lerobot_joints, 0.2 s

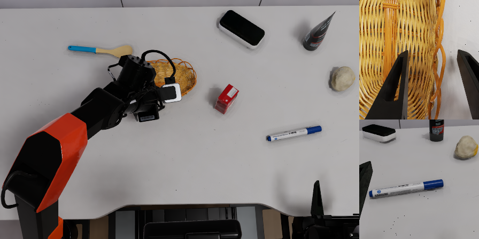R joints -1 1 -1 -3 1 3, 119 -330 137, 99 -1 10, 0 -100 -6, 94. L joints -33 118 -75 15 -12 49, 358 59 39, 33 -44 -83, -94 -16 -30, 39. Camera 31 13 909, 30 0 -96, -1 -100 0
{"right_j1.pos": -0.7, "right_j2.pos": 1.2, "right_j3.pos": -1.4, "right_j4.pos": -3.2, "right_j5.pos": 0.7, "right_j6.pos": 2.8, "right_grip.pos": 100, "left_j1.pos": -32.9, "left_j2.pos": 117.8, "left_j3.pos": -74.7, "left_j4.pos": 15.1, "left_j5.pos": -12.2, "left_j6.pos": 48.6, "left_grip.pos": 41}

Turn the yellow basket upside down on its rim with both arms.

{"right_j1.pos": -0.7, "right_j2.pos": 1.2, "right_j3.pos": -1.4, "right_j4.pos": -3.2, "right_j5.pos": 0.7, "right_j6.pos": 2.8, "right_grip.pos": 100, "left_j1.pos": -32.9, "left_j2.pos": 117.8, "left_j3.pos": -74.7, "left_j4.pos": 15.1, "left_j5.pos": -12.2, "left_j6.pos": 48.6, "left_grip.pos": 0}
